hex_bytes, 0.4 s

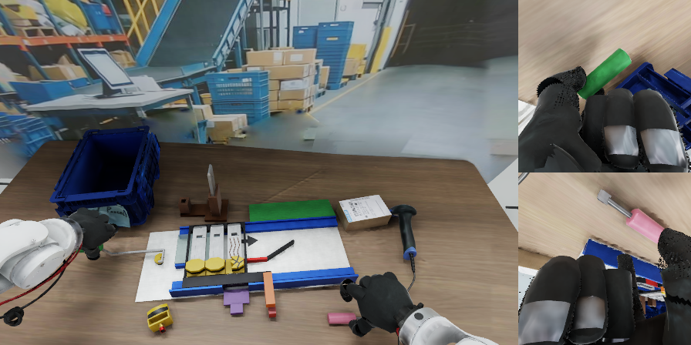R 194 632 211, -42 91 -1, 3 0 -100, 37, tips -20 -118 192, -15 -170 193, -19 -128 102, 4 -122 105, 16 -120 95. L -399 626 359, -8 99 -7, -11 7 99, 18, tips -14 119 192, -17 152 194, -21 118 118, -1 113 120, 10 115 110. Camera 684, 0 71 70, 100 1 0

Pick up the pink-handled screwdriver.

8927FE988813805851A658107F27FC800800800800800800800800800800800800ADE73A8017F87FA806FFF800800800800800800800800800800800800800800800
